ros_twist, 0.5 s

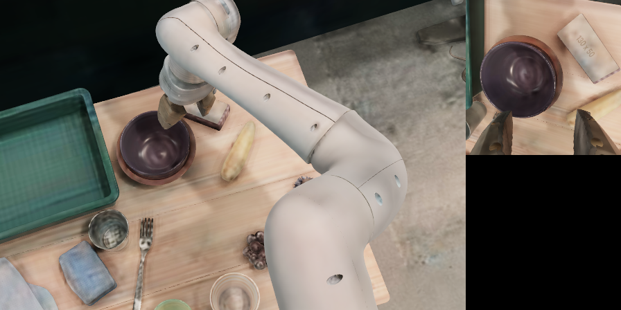R 732 -70 163, -3 19 -98, 17 -97 -19, 68. Camera 226 -7 1248, 34 -11 -93, -31 -95 0

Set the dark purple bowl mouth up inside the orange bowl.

finished: true
